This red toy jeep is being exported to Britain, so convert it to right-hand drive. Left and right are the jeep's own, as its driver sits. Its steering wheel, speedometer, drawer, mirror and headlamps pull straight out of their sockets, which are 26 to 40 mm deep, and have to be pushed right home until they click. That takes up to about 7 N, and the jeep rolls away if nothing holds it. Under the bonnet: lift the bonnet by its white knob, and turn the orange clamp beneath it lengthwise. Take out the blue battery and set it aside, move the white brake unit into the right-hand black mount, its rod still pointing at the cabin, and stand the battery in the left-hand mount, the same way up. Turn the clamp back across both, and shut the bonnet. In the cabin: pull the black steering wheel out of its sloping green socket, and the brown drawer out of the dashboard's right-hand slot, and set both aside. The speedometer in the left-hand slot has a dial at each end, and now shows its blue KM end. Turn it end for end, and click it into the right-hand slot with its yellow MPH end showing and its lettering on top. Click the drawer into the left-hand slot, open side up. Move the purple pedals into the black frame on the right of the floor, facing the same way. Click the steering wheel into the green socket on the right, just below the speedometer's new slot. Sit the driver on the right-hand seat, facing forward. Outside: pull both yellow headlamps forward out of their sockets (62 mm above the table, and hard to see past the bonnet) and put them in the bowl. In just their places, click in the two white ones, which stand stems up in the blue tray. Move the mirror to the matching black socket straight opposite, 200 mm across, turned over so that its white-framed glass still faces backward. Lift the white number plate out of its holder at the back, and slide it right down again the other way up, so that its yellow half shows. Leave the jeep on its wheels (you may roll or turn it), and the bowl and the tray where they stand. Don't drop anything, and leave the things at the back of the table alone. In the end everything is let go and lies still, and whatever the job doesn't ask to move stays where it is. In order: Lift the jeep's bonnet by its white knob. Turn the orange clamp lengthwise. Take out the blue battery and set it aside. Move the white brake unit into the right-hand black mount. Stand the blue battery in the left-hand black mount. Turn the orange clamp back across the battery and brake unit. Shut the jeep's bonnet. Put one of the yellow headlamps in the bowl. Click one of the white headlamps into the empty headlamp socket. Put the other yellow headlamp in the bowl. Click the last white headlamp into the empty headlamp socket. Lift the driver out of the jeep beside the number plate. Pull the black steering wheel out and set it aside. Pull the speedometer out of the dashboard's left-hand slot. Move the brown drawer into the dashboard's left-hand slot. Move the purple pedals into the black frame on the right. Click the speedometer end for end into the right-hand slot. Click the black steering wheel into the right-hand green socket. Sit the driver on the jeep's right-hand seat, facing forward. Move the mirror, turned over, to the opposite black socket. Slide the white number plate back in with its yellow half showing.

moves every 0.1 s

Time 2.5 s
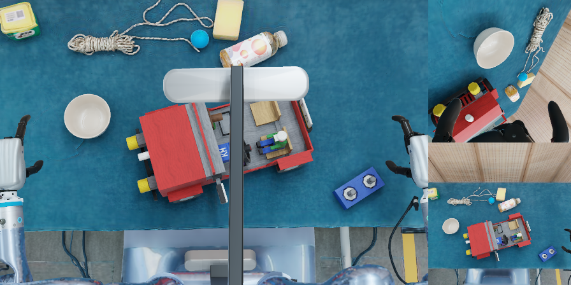C576 R599781319429559538500445584094e625717242 L403783318549568555488443581096e388723237

R492503505501495495500 L513507501492501498500
R483506509502489489500 L527513502485502497500
R484505507502491492500 L524509501488502497500
R485504507502491492500 L521512501488502497492
R483505509502489490500 L524518502485502497492
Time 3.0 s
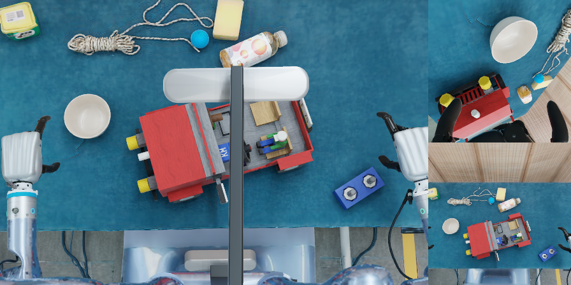C576 R593783323433568531479444580094e624718247 L413789319553576538488462592092e388717243

R484503507502490492500 L523514502488502496500
R485504506502491492500 L522515502489502496483
R483504508502490490500 L525519503486502497483
R483503508502490492500 L525516503487502497493
R485503507502491492492 L525516502488501498483
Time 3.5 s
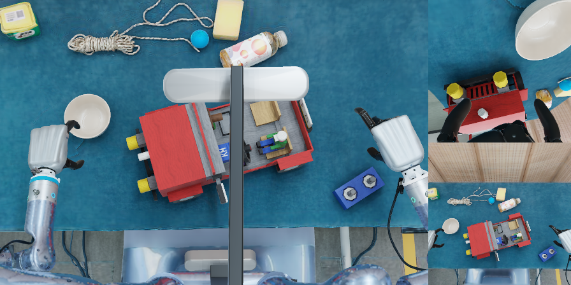C576 R585784326440576523458445572094e623718253 L425797320558579519489484598067e389714252

R485504508502490490492 L527520500487501498482
R484503507502490491500 L531519500487501497493
R486503508502491491492 L530518498487500498485
R486503507502491491491 L533517496488499499483
R485503508502490490500 L536517494487499499493
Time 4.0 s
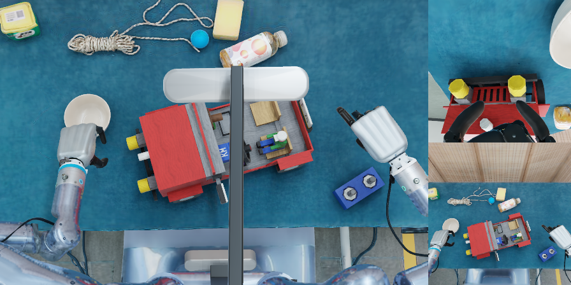C576 R578786330449584517439450562080e621716259 L439807319559580501489507599036e395717265

R491502505501493494500 L523510496492500499500
R491502505501494494492 L523506494494499501500
R489503506501493492492 L527508489492497504500
R485503507502491491500 L539508486490497502500
R491503505502493494500 L526505490493498502500
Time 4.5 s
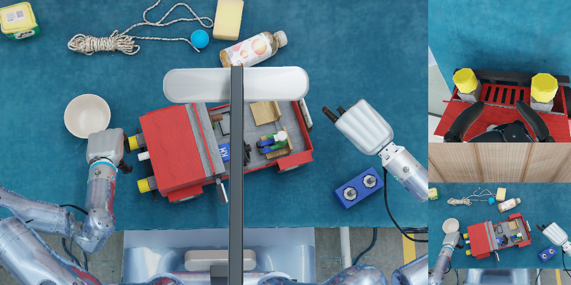C576 R572787333458590514426457552072e618714265 L452811315557582491485520597036e404723277

R488505506502491492491 L512502495497499501500
R480507509502488488491 L502500499
R476508512503485486487
R478509512503485486492
R478512511503485486488
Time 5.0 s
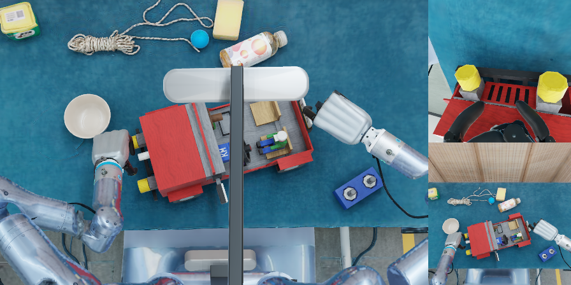C576 R562790338475596511409472532052e613712274 L454811315556582491484522596036e407724279

R477514510503485486491
R478516511503485486487
R478517511503485486492
R478520510503486486492
R478522510503486485500
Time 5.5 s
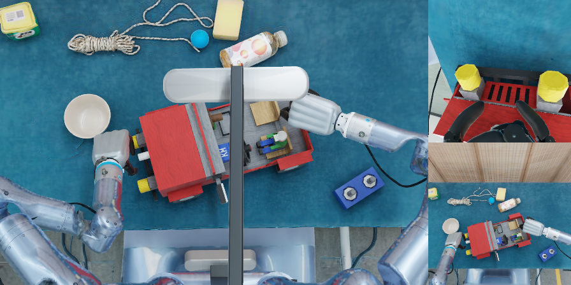C576 R552799344496599514400495506032e603712284 L454811315556582490484522596036e407724279

R480523509503486486500
R483520508502488489500
R487518505502491491500
R490515504502493493500
R493513503501494494500
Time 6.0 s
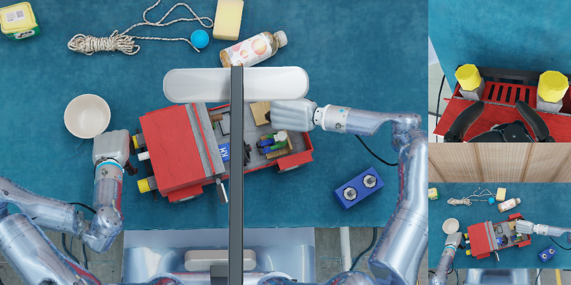C576 R545808347510598519401512490031e594715291 L454811315556582490484522596036e407724279

R494510502500495495500
R494508502501496496500
R495508502501497497500
R496508501500497497500
R497507501500497497500
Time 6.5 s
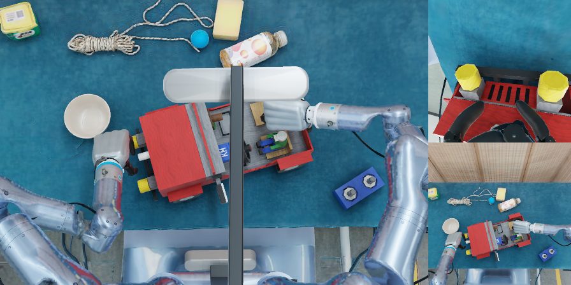C576 R543811348515597520403518484031e590718293 L454811315556582490484522596036e407724279

R496506501501496497500
R497505501500497498500
R498502500
hold
hold
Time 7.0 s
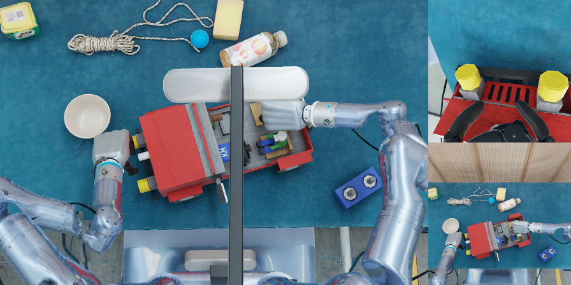C576 R542813349516596521404520481031e588719294 L454811315556582490484522596036e407724280

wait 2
R499506498 L508499502
R498511497 L516497504
R499514497 L517497504
R501514499 L511498504
R501509499500500500472 L504500502500500500474
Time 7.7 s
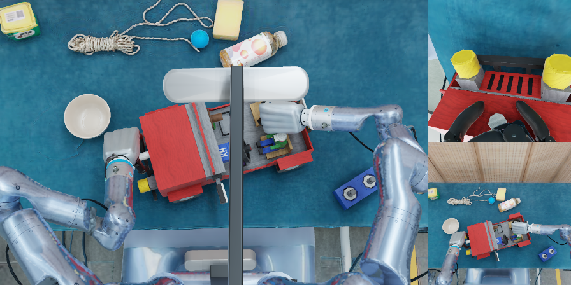C576 R541817348516596521404520481020e587723293 L460810316556582490485522596028e411726283

R500504499500500500472 L500500502500500500474
R500501499500500500495 L498500501500500500491
L497500502
L498500501
L498500501
L498500501
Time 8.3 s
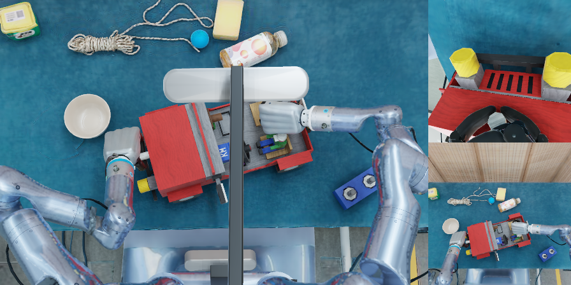C576 R541818348516596521404520481006e587724293 L460810316557582490485522596006e412725284

L498485500499500505500
L498470499497500511500
L503462501497500512500
L506462501497500512500
L510463502497500513500
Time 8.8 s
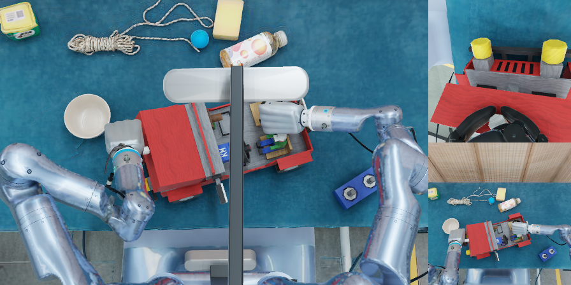C576 R541818348516596521404520481006e587724293 L460798316542590485481525595006e421718291

L514464502497500513500
L518467504497500512500
L521469505496500512500
L525472506497500510500e547467507
L527474506498500508500e545465502
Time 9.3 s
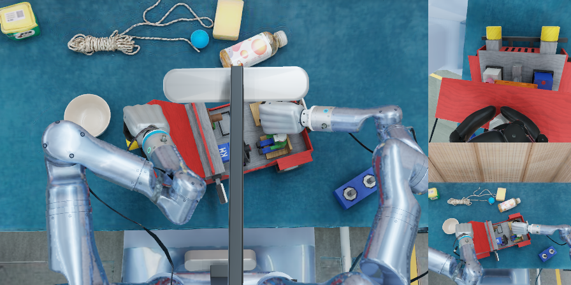C576 R541818348516596521404520481006e587724293 L470780318520596479475526593006e444705299

L529477507499501505500
L531480508
L534485508
L535489508e530486494
L533495508e529488493
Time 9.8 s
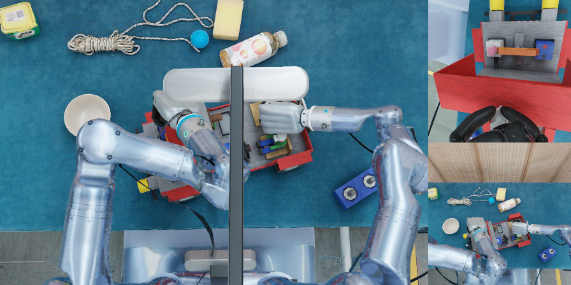C576 R541818348516596521404520481006e587724293 L483772323517596479475525593006e459697298

L528498507
L522500505
L513500502
L510502502
L511503502
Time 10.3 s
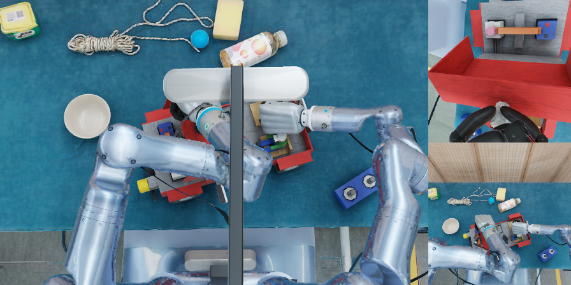C576 R541818348516596521404520481006e587724293 L493771326517596479474525593006e467696296

L512503502
L510502502
L508502502
L508502502
L508502502
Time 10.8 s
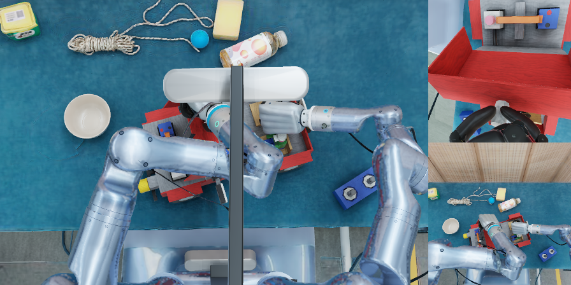C576 R541818348516596521404520481006e587724293 L498772328517596478475526593006e471697295

L508502502
L505502501
L502501500
hold
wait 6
L492490497500500500511
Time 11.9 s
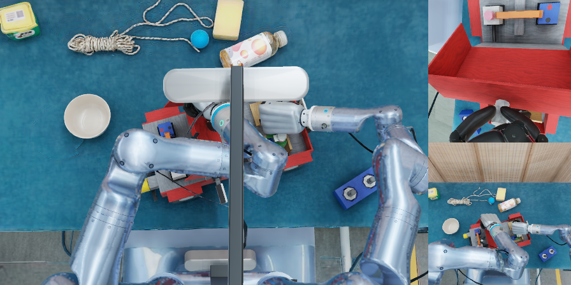C576 R541818348516596521404520481006e587724293 L499772328517596478475526593006e471697295

L483480495500500500511
L482479495504503495507
L487484496509506490505
L479494501507511488507
L470501507504513488506
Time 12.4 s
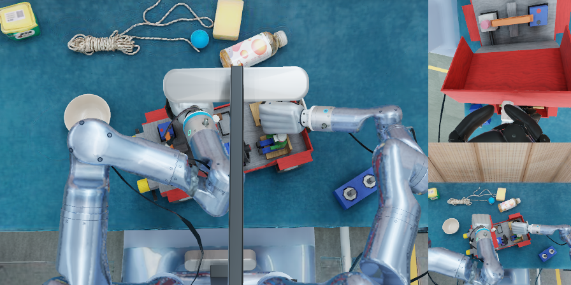C576 R541818348516596521404520481006e587724293 L490766326528595484489520597012e454692296

L467512508500511489521
L472519507497510490520
L475520506495509492512
L478524503496509491521
L481529500496509490520
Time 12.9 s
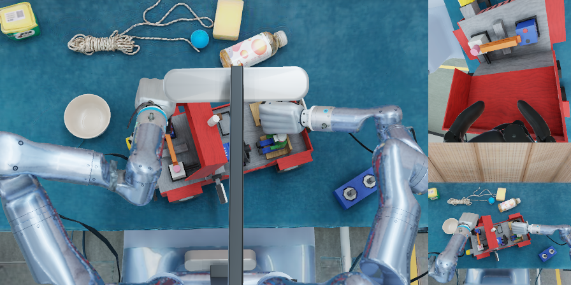C576 R541818348516596521404520481006e587724293 L477776329539588473511525596041e422696290

L483527497496508492512
L489525494498508490515
L494525491499508489514
L494525488498507491509
L498514492499505494500
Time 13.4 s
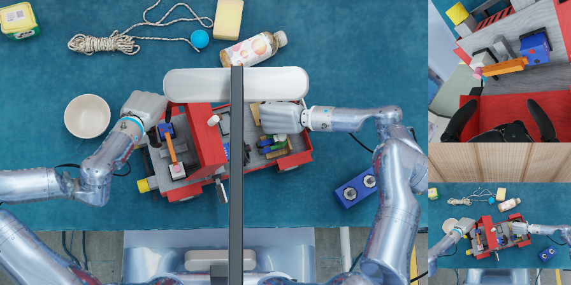C576 R541818348516596521404520481006e587724293 L473788326548580465527525593056e403706278

L500510494500503495500
L502510493501503495500e489512488
L501511492500503495500
L501509493500503496500
L501507495501502496500
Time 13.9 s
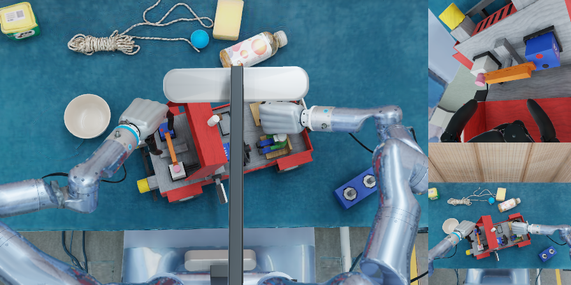C576 R541818348516596521404520481006e587724293 L474793323552577463534522592056e399711273

L501507495501501497500
L500507495500501497500
L500506495500502497500
L500505496500501497500
L500503498
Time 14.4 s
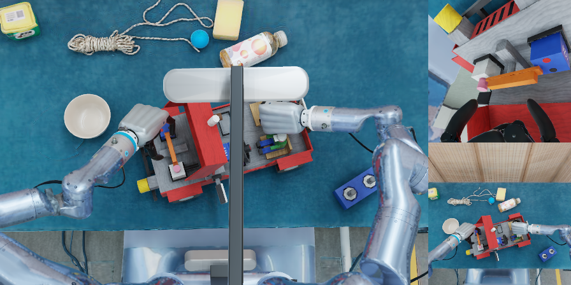C576 R541818348516596521404520481006e587724293 L474796321555574462537519591056e396716268

hold
hold
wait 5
L501508501
L501517502
L496517500
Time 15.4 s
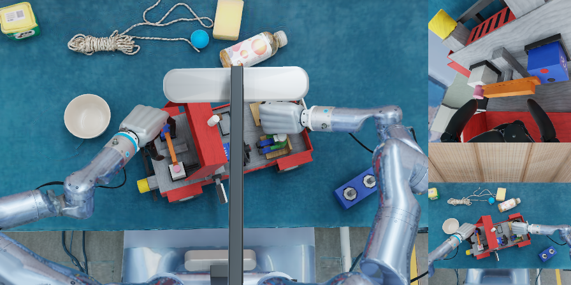C576 R541818348516596521404520481006e587724293 L474800321556574463537518591056e396720267

L492510498
L488504497
L486502495
L485501494
L487500492
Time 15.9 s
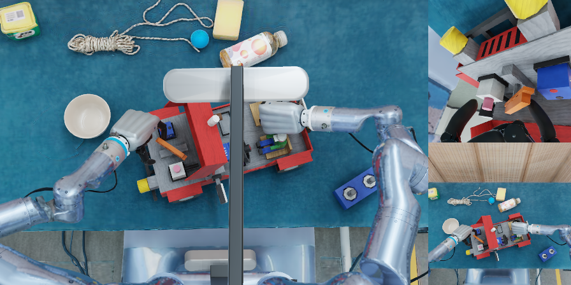C576 R541818348516596521404520481006e587724293 L468802319556574462537519591056e393720261

L491499490
L493499490
L496499490
L497499490
L498496495
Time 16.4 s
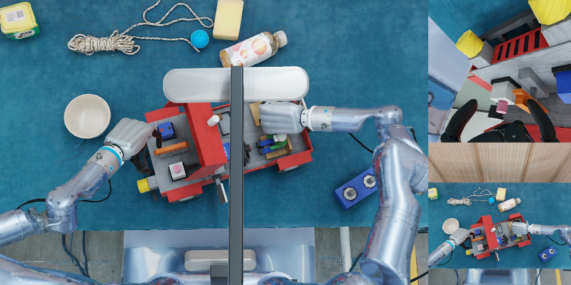C576 R541818348516596521404520481006e587724293 L466802314556574462537519591056e391720256

L499493500
L499485503
L500479503
L499486503
L500495501
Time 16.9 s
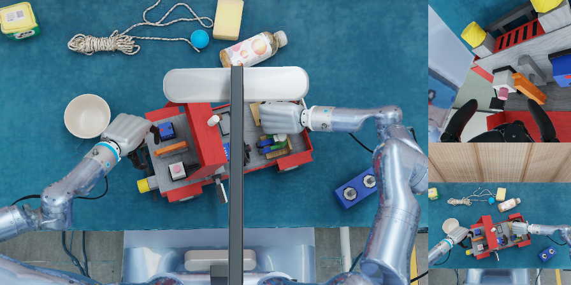C576 R541818348516596521404520481006e587724293 L465796315556574462537518591056e391714258

hold
hold
L497503514505502505500
L495507528510503509500
L496507526509502508500
L497506521510502509500
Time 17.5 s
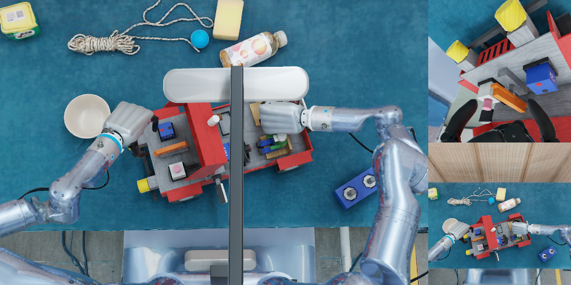C576 R541818348516596521404520481006e587724293 L464798324546583470538512592056e393718261

L495506522513502512500
L495504518514502514500
L496502513513502514500
L499499507513503513496
L500498503513504513500
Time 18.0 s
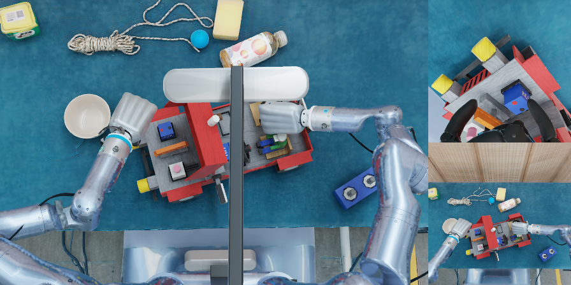C576 R541818348516596521404520481006e587724293 L461799331525596488540501592056e397728264

L502498498513506513500
L502498495512507512500
L505498493511510511500e502507498
L506498493510512511500e500502499
L508500495508515510500
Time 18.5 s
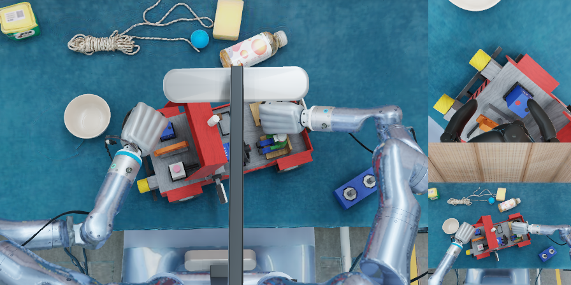C576 R541818348516596521404520481006e587724293 L463797329501600508557493582056e398733263

L508501496507516508500
L507503498505517507495
L508505500503518507495
L508506503502519506500
L510506504502520505500
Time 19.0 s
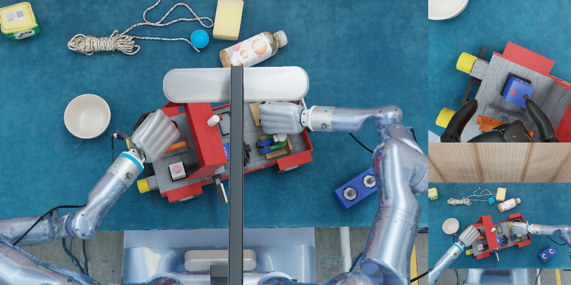C576 R541818348516596521404520481006e587724293 L468799329496599514579494561053e396727263

L508506507502519505500
L507506507502517505500
L504504507502513504500
L504503506501511503500
L503503506501509503500e507488516
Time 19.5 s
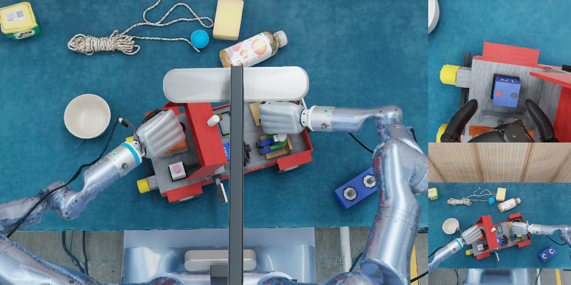C576 R541818348516596521404520481006e587724293 L472802331497599515591497541053e396723266

L503504506502509503500
L503503505501509502500
L503502505501509503500
L501501504501505502500
L500500502
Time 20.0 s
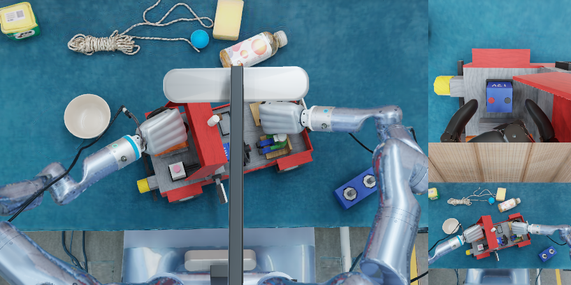C576 R541818348516596521404520481006e587724293 L473803334496599516596500529053e400718274

hold
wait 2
L500509500
L500518500
L500518499
L501513499
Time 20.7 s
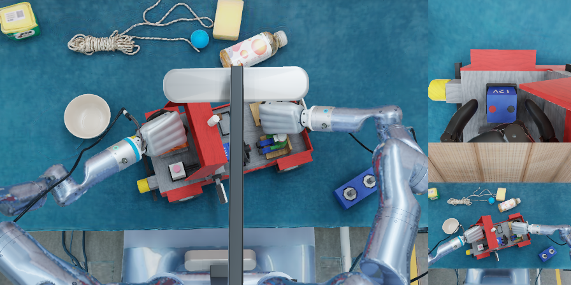C576 R541818348516596521404520481006e587724293 L473809334495599516596500529053e401722274

L501506500501500500460
L502502499500500500460
L501500500500500500474
L501500500500500500474
L501500500500500500474
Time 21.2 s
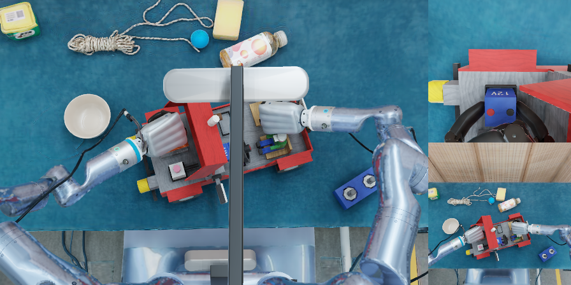C576 R541818348516596521404520481006e587724293 L473810334495598517596500529031e401722273

L498487497499499500490
L495474495499498500490
L483464487498493499490
L473461480497488500490
L469475475497485500490
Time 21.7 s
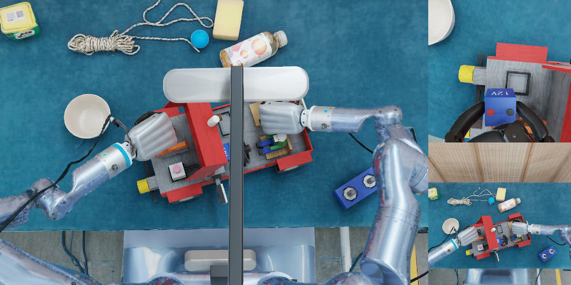C576 R541818348516596521404520481006e587724293 L467797329493599515593501537031e394714265

L471490474497485499490
L476499477497487499490
L480510483499489499490
L481522484500489499490
L482529483501489500490
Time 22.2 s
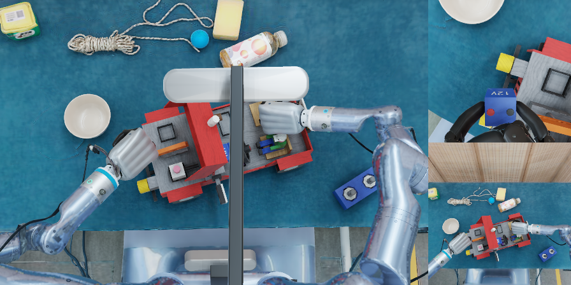C576 R541818348516596521404520481006e587724293 L454800318490599512582502558031e389718250

L485531487501490500490
L487533489501491500490
L488534491501492500490
L493521494501496500490e505517495
L494520495501497500490
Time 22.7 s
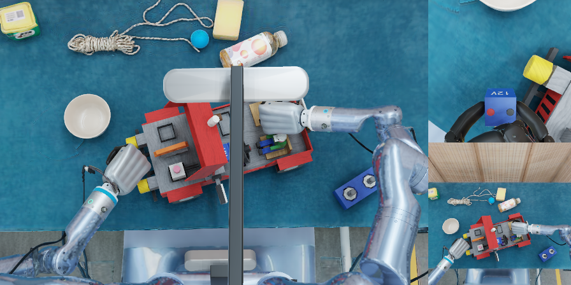C576 R541818348516596521404520481006e587724293 L449814313488599512574501567031e392732244

L494522497501496500490
L493525494500495500490
L495520496500496500490
L496516497
L498512498501499500490
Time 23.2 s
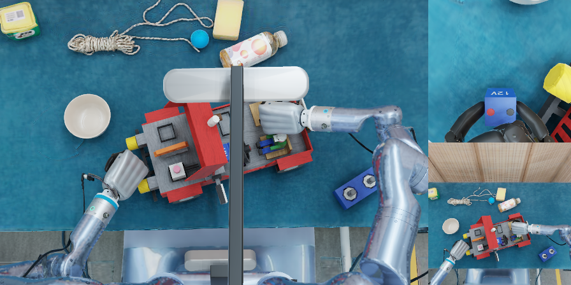C576 R541818348516596521404520481006e587724293 L446823311487599511570501572031e395739242

L498510498
L500509498500499500490
L499508499
L499508499
L499508499
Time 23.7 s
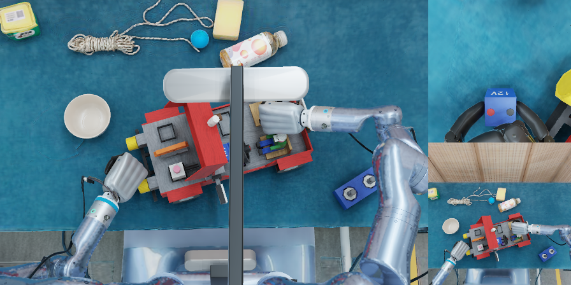C576 R541818348516596521404520481006e587724293 L445828311487598512569500573031e396742241

L500507500
L501504500
hold
hold
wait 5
L500500500500499500516
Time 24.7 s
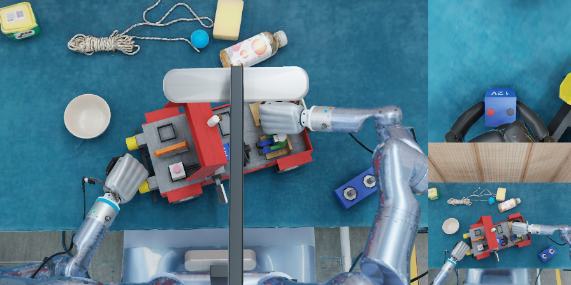C576 R541818348516596521404520481006e587724293 L445830311487598512569500573031e397743241

L500500500500499500516
L499500500500499499514
L500499501500500499505
hold
hold
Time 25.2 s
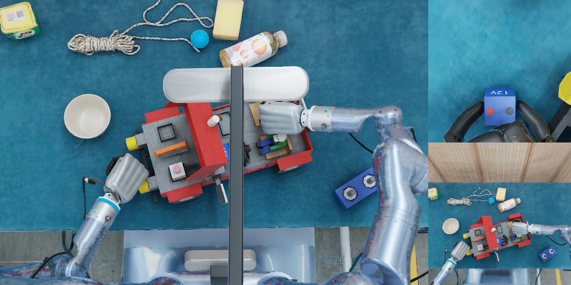C576 R541818348516596521404520481006e587724293 L445830311488599512569500573035e397743241

hold
L500483497500499498500
L502466495500498495500
L505465491498496488500
L508472487496495484500
L510477488495495483500
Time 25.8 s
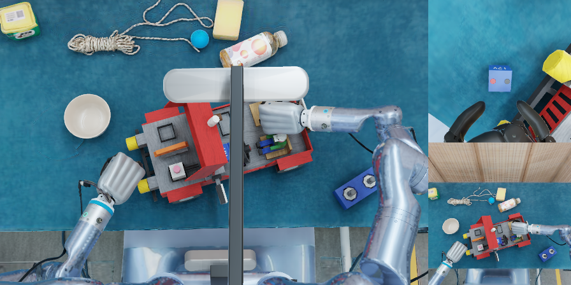C576 R541818348516596521404520481006e587724293 L448816307505600508563490577035e392735238

L512479490495494483500
L511481494494493484500
L512483495493493483500
L512485498493493483496
L513487499493493484500
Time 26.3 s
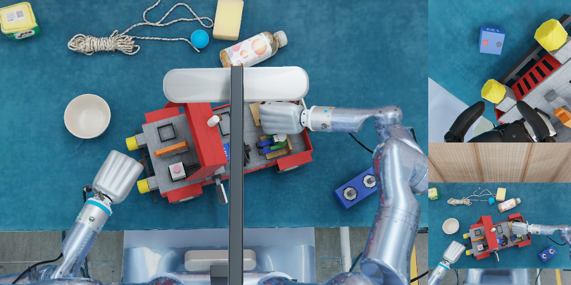C576 R541818348516596521404520481006e587724293 L455807304535594500549482585035e390730236

L514488500492493484500
L514489500492492484500
L514490502492492485500
L515491503492492484500
L517493503492491484500
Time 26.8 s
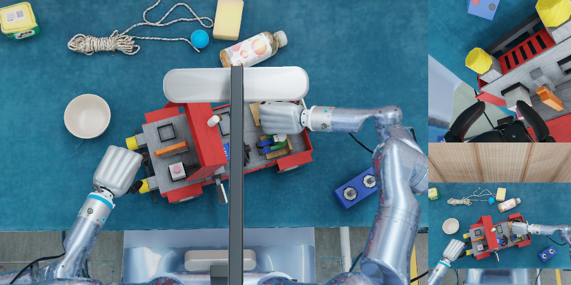C576 R541818348516596521404520481006e587724293 L462803305559580495531483593035e391730236

L517494504491491484500
L518495504491491484500e504510506
L517496505492490485500
L518498504492490486500
L515499504493491488500
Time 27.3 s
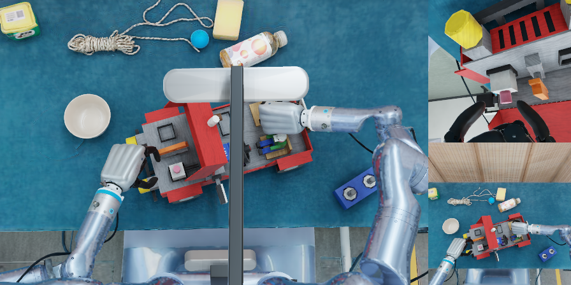C576 R541818348516596521404520481006e587724293 L469801308578562496512491599035e393736238

L512500503494493491500
L510501502496494493500
L509502502496494494500
L508503501496494495500
L508502501496494495500
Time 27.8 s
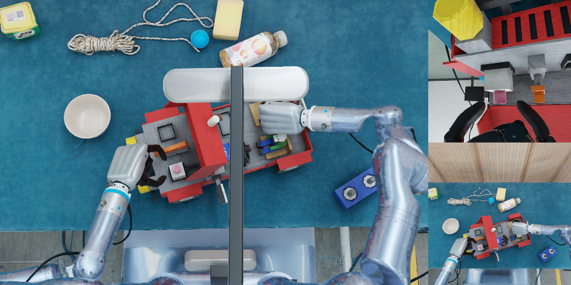C576 R541818348516596521404520481006e587724293 L473803309584554501500498600035e396742238

L509501501497495494500
L505500501498497496500
hold
hold
hold
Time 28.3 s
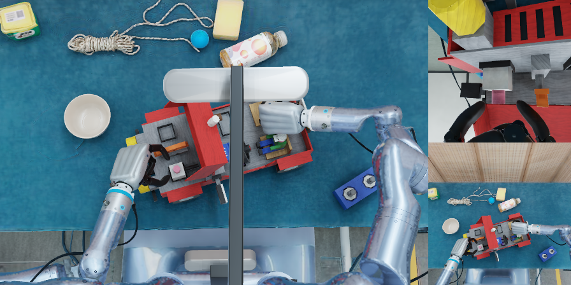C576 R541818348516596521404520481006e587724293 L475803309586550503497500600035e398745238

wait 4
L509504500
L516509500500501500500
L516510498
L511508499
L506504499500500500466
